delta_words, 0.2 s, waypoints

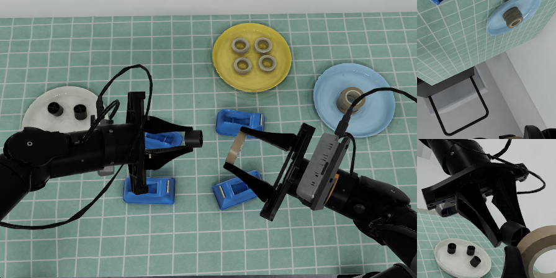R 64 573 200, -90 -3 43, 42 -33 85, 50. L -24 595 225, 87 42 25, -3 -47 88, 24. Camera 858, 3 93 36, 100 -3 0

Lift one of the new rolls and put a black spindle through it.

R right 0 close 6 L right 11 up 4 near 4 tipnear 4 cw 3 tipright 2 close 5
